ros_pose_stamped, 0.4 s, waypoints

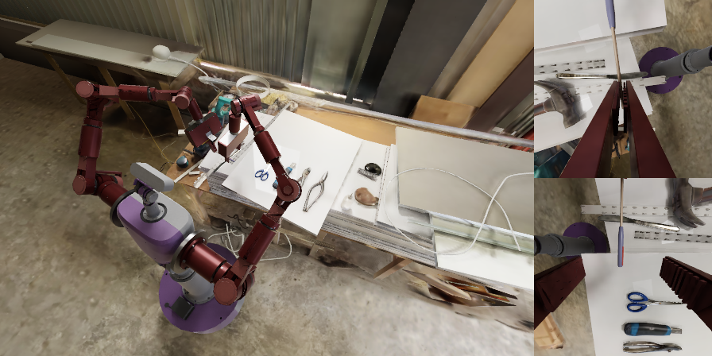R 440 -27 368, -1 18 -98, 100 3 0, 79. L 436 91 329, -4 -33 -94, -99 13 0, 3. Camera -90 -563 1241, 47 31 -82, 55 -84 0
right_pose: {position: {x: 0.4403, y: -0.0265, z: 0.3684}, orientation: {x: -0.692, y: -0.716, z: -0.062, w: 0.066}}
right_gripper: {position: 0.0795}
left_pose: {position: {x: 0.4357, y: 0.0912, z: 0.3287}, orientation: {x: 0.652, y: -0.740, z: 0.111, w: 0.124}}
left_gripper: {position: 0.0028}

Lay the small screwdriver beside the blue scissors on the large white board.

right_pose: {position: {x: 0.4396, y: -0.0239, z: 0.3638}, orientation: {x: -0.695, y: -0.713, z: -0.063, w: 0.066}}
right_gripper: {position: 0.0393}
left_pose: {position: {x: 0.4358, y: 0.0882, z: 0.3295}, orientation: {x: 0.651, y: -0.740, z: 0.113, w: 0.124}}
left_gripper: {position: 0.0000}
